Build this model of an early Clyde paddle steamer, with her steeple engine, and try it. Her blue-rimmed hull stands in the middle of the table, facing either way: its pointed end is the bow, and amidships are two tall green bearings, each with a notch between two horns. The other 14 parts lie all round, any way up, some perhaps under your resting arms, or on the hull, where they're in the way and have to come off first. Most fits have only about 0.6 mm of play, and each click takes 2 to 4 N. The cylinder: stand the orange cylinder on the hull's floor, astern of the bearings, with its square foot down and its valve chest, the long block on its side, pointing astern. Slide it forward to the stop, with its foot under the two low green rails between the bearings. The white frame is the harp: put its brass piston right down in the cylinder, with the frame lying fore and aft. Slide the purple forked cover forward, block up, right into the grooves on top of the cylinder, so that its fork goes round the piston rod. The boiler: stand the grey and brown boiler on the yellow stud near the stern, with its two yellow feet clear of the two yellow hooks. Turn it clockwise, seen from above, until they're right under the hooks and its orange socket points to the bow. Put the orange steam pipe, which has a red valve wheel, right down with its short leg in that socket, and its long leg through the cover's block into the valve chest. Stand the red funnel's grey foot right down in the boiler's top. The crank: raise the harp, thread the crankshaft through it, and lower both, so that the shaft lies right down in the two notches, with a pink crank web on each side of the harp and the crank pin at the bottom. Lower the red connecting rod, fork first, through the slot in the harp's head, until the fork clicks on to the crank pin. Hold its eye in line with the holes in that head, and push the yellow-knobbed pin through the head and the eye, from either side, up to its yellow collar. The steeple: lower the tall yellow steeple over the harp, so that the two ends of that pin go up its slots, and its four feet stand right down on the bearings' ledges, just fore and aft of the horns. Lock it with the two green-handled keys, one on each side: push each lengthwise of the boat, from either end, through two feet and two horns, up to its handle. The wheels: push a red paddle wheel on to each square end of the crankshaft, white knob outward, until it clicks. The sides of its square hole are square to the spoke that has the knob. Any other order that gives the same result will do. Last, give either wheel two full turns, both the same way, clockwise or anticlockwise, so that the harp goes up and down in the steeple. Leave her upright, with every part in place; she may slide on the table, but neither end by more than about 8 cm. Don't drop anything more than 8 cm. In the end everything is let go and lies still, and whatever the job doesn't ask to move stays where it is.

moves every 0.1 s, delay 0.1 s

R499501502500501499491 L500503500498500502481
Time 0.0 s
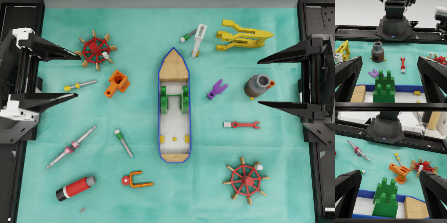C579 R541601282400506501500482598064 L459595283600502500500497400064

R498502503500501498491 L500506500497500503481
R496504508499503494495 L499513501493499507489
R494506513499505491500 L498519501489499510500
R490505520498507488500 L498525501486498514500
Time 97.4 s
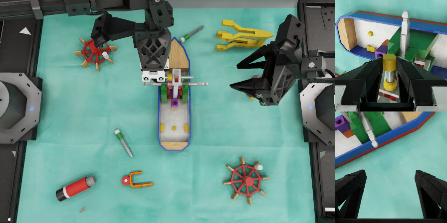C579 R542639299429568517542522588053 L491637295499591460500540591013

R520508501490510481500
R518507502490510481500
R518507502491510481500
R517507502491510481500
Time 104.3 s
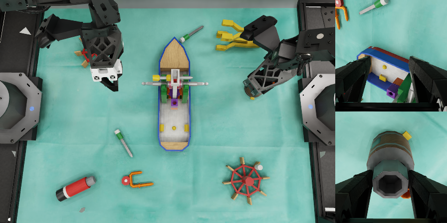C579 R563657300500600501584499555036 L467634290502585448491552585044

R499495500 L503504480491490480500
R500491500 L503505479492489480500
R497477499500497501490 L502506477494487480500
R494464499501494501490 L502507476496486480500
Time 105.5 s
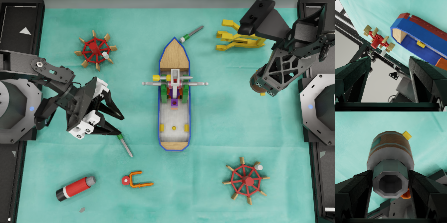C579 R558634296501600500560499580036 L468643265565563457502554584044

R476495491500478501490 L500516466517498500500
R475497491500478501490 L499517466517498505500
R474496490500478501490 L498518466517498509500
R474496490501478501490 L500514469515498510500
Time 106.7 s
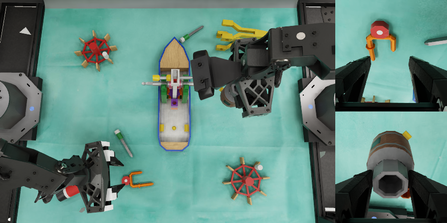C579 R537633286501600501482499598036 L467658234531595495486510599044

R475495489500478501490 L499500489500501505500
R475495490500478502490 L499498492
R475495489500478502490 L500498493
R475495489500478502490 L500498494
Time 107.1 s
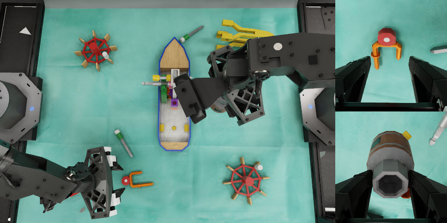C579 R530633282501600501455500589036 L467659233527596495484509598044

R475495489500478502490 L500498494
R475494489500478502490 L500497495
R475494489500479502490 L500498495
R476494489500479501490 L500498497
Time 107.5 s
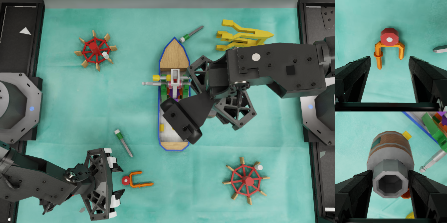C579 R522633278501600501432500573036 L467659232527596495486509599044

R475494489500478501490
R475494489500478502490
R476494489500478502490
R476493488500478502490
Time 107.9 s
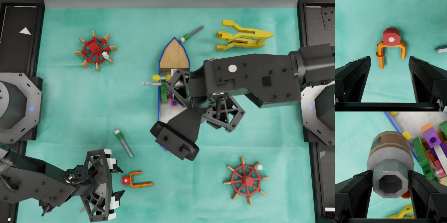C579 R515633274501600501414501551036 L467658231527596495486509599044

R476495489500478502490
R477496489500479502490
R479504491500481502490
R481511492500483502490
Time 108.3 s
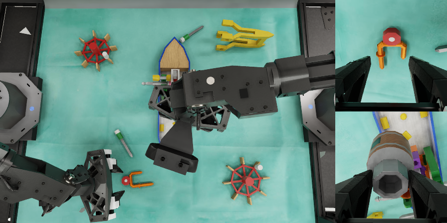C579 R508635271502600501403501526036 L467658231527596495487509599044

R484519493499486503490
R487521494499489503490
R492516496499493502490
R496514497500495501490
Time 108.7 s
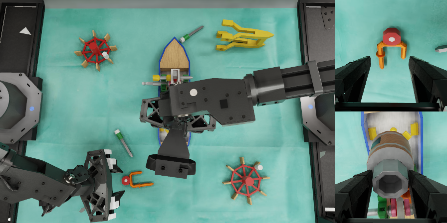C579 R504643269500600501401500512036 L467658231527596495487509599044

R498513497500497500490
R499512498500497500490
R499507498
R500505499
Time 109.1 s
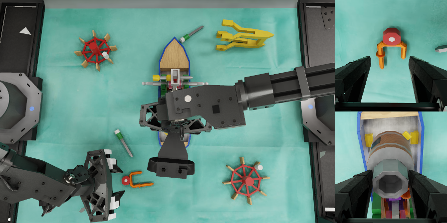C579 R503648269500600501400500508036 L467658231527596495487509599044

R500505499
R500506499
R500506499
R500502499
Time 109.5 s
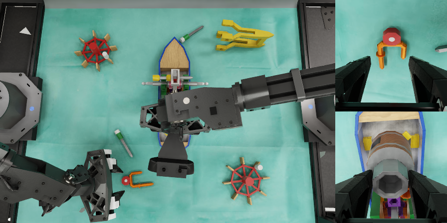C579 R503651269500600501400500508036 L467658231527596495487509599044

R500501499
R500502499
hold
hold
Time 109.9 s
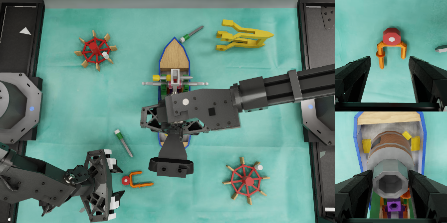C579 R503653269500600501400500508036 L467658231527596495487509599044

R500498499
R500496499
R500496499
R500497499
R500497500
R500497500
R500497500
R500498500
R500498500
R500498500
R499497500
R499498500
R499498500
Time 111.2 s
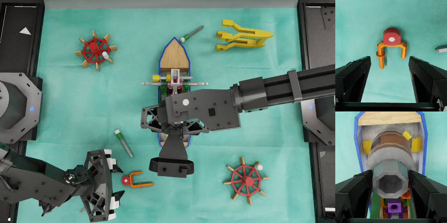C579 R503653269500600501400500508036 L467658231527596495487509599044

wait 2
L500505500
L501509500
R498500500499500501490 L503517500
R498500499 L504522501
R498501499 L503522503
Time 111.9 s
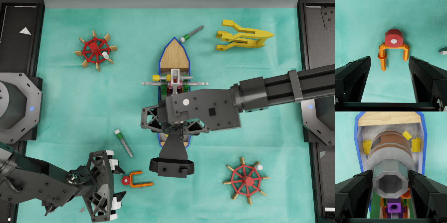C579 R503652268500600500400500508036 L468662230528596494488510599044

L503519503
R499502501 L502517504
R499503501 L502515505
R500504500 L502513505
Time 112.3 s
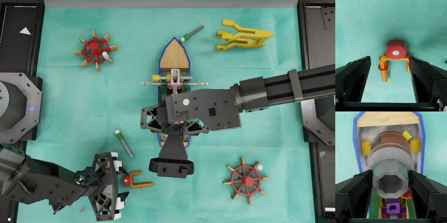C579 R503652268499600500400499508036 L469667230528596494489510599044

R500503501 L502510505
R501505500 L502508505
R502508501500500498490 L502507505
R502508501 L502506505
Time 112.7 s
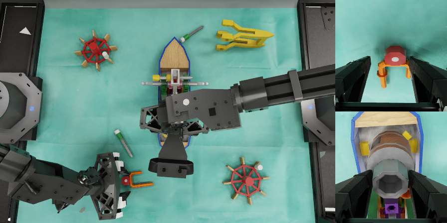C579 R502652268498600500400498507036 L469669230527596494489510599044

R502510501 L501505505
R502511501501500497490 L501503505
R503512501501500497490 L501503505
R503511501 L501503505
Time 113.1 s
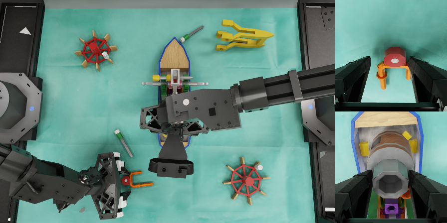C579 R502653268499600500400499507036 L469669230527596494489510599044

R502510501 L501503505
R502510501 L500502504
R502510500 L500502502
R502510501 L499502501
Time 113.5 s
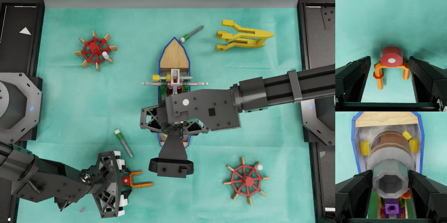C579 R503653268499600501400499507036 L470670231527596494487509599044

R502508500
R501505500
R501503500
hold
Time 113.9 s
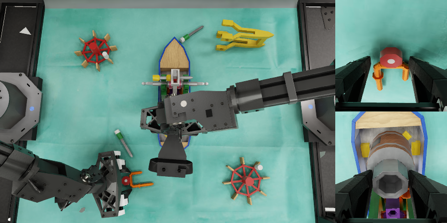C579 R503655268501600501400500507036 L470670231527596495487509599044

hold
hold
hold
L499500500501500500467
L500499500500500500467
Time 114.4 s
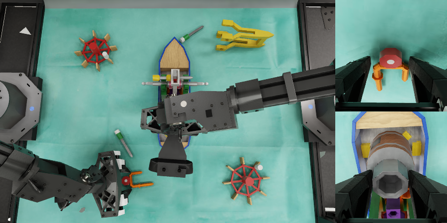C579 R503655269501600501400501507036 L470670231527596495487509599031

R500501500 L500499500500501500480
R500502500500500501490 L500500500500501500488
R500502500 L500500500500500500488
R500501500 L500500500500500500488
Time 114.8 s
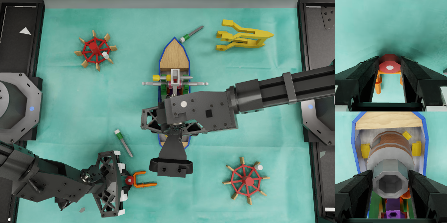C579 R503656268500600501400500507036 L470670231527596495487509599024

hold
hold
R500500500500501501490
R500500500500502501490
R500500499500506501490
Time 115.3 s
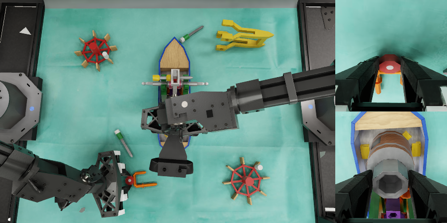C579 R503656268500600501400500508036 L470670231527596495487509599024

R500500499500509500490
R500500500500511500490
R499500500499512500490
R499500500499512500490
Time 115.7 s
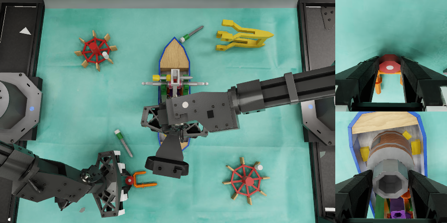C579 R503656268499600501402499521036 L470670231527596495487509599024

R499500500499513500490
R500500500499514500490
R499500500499515500490
R499500500499516500490
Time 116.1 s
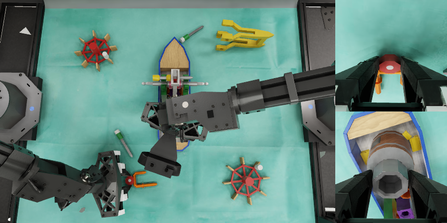C579 R503656268499600501407499537036 L470670231527596495487509599024

R499500500499518500490
R499500500499520500490
R499500500499521500490
R499500500499520499490
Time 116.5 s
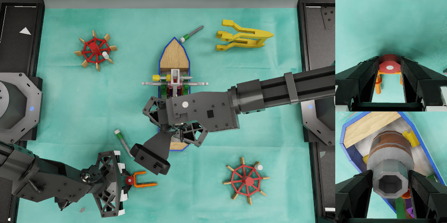C579 R503656269499600501419499558036 L470670231527596495487509599024

R498500500499518500490
R498500500499513500490
R498500500499509500490
R498500500499505500490
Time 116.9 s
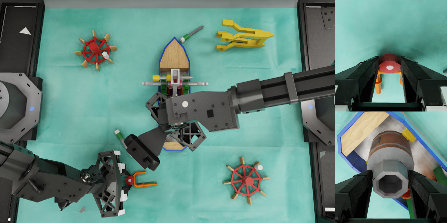C579 R503656269500600501430499571036 L470670231527596495487509599024

R498500500
R498500500
R498500500
R498500500
hold
R498500500
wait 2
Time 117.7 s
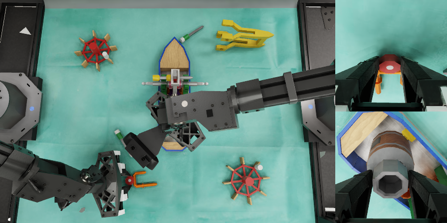C579 R503656269500600501430499572036 L470670231527596495487509599023

hold
hold
hold
R500499500500500500514 L500500500500500500514
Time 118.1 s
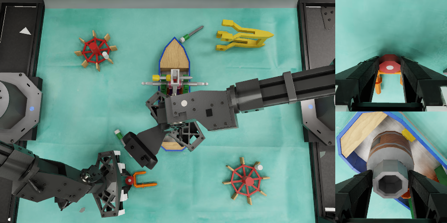C579 R502656269500600501431499572036 L470670231527596495487509599023

R500499500500499500511 L500500500500500500510
R499498501501498501507 L500500500500500500506
R499497502
R500493501
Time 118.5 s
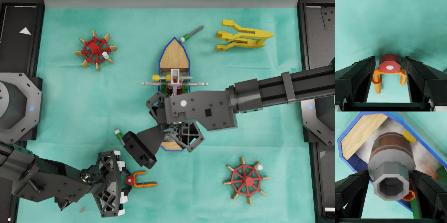C579 R502656268500600500432500574046 L470670231527596495487509599033

R500489501 L501500500
R502479500 L503500500
R503469500 L505500500
R511465501 L506500500
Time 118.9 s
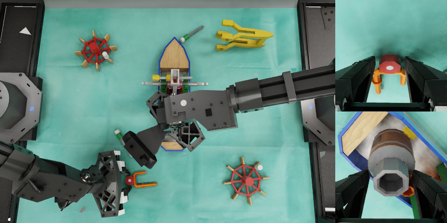C579 R503653269501600501432500573046 L469670231527596495487509599033

R518466502 L507499500
R529475503 L507498499
R536483503 L505498498
R539487504500498499500 L504498498
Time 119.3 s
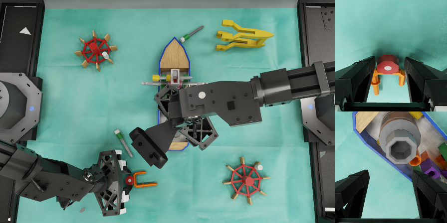C579 R511644270500600501432499573046 L470671231526596495487509599033

R540489504 L505497498
R541490504 L505497498
R541490504 L503498499
R541491504
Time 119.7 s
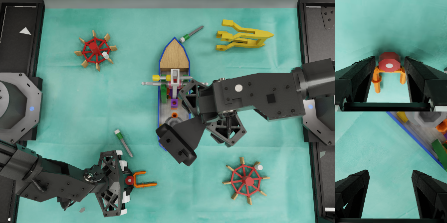C579 R524641271500600501432500573046 L471670231527596495487509599033

R541492504
R541493504
R541493504
R539495504
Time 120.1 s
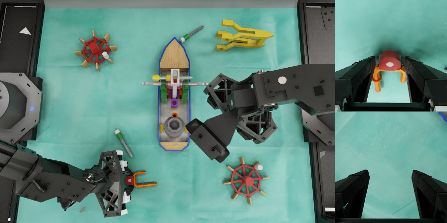C579 R537637273499600500432499573046 L471670231527596495487509599033

R535496503501499498500
R529498503501498497500
R524499502501498497500
R521501502
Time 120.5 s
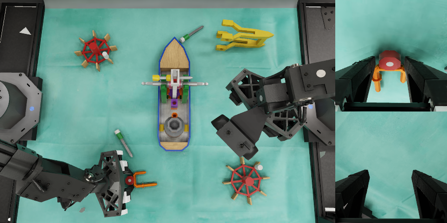C579 R546634274500600501432500573046 L471670231527596495487509599033

R518501501
R515501501
R514502501
R512503501
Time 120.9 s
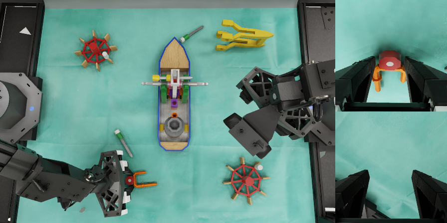C579 R551633274500600501431499573046 L471670231527596495487509599033

R512504501
R512503501
R511503501
R508504500
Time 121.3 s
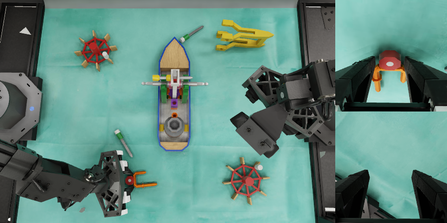C579 R553633274500600501431499573046 L471670231527596495487509599033

R506505500
R505505500
R505504500
R505505500
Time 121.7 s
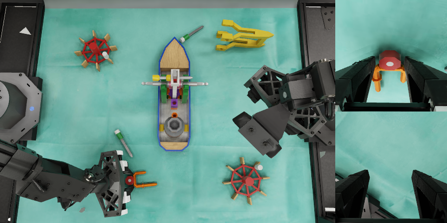C579 R554633274500600501431500573046 L471670231527596495487509599033

R503504501
R501502500
hold
hold
L500501500500500500478
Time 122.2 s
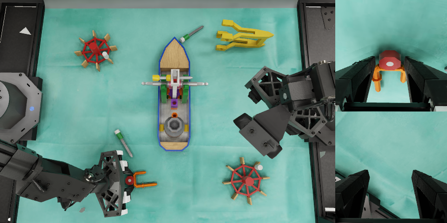C579 R554633274501600501431500572046 L471670231527596495487509599033

L500500499500500500477
L500500500500500500487
L500501500500500500488
L500500500500500500488
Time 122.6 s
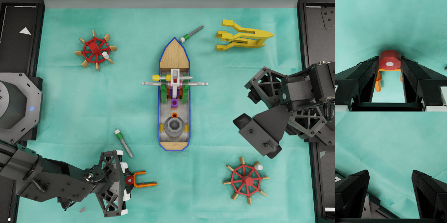C579 R555634274502600501431500572046 L471670231527596495487509599024

hold
L500497500
L501493500
L500488500
L501481500
L502480499
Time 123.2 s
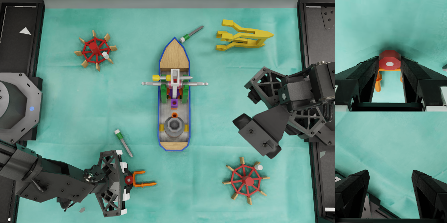C579 R555634274502600501431500572046 L471668232526597496487508599024

L502481498
L503487498
L503490498
L502493498
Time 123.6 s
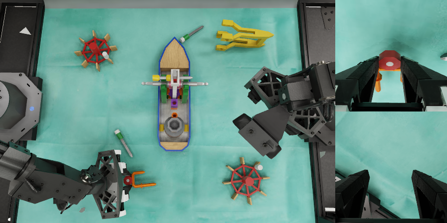C579 R555634274502600501431500572046 L471665231526597496487508599024

L502493498
L502494499
L502494499
L502495499
L501497499
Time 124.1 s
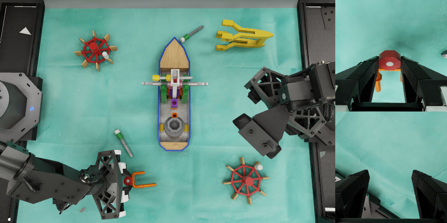C579 R555634274502600501431500572046 L471664231527596495487509599024

L501498499
hold
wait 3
R497498501501499502500 L500495501501502498490
R493497501502497504500 L500491501501504497490
